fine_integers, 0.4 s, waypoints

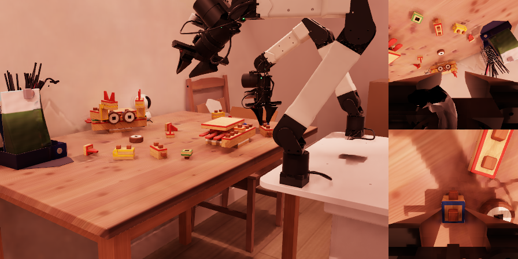R 350 -282 35, -7 5 -100, 51 86 0, 31. L 310 319 272, 76 -12 -64, 38 88 29, 40. Camera -296 1139 334, 56 -80 -21, -82 -58 0
34971,-28186,3498,-8046,-29496,-395,3070,30955,31919,27249,6068,21858,1274,3958

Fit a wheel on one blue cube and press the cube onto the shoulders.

35197,-28028,6968,-7684,-29796,-1179,1832,30946,31921,27234,6061,21869,1272,4026
